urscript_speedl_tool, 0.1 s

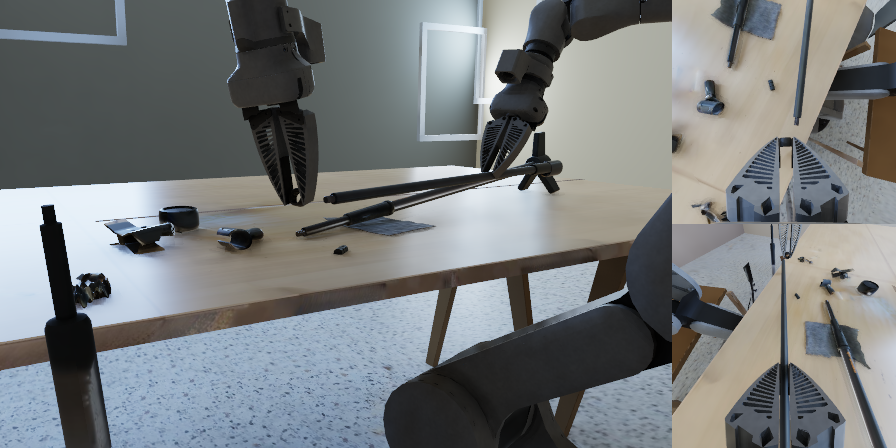R 283 98 1108, -42 81 -41, -74 -4 67, 14. L -49 97 760, 18 98 10, 82 -9 -56, 21. Camera 206, 0 18 98, 100 0 0

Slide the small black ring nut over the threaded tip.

speedl(in_tool([0.000, 0.000, 0.000, 0.00, 0.00, 0.00]), a=5) # right
rq_move(255) # right
speedl(in_tool([0.001, 0.039, 0.014, -0.04, 0.01, 0.19]), a=5) # left
rq_move(255) # left
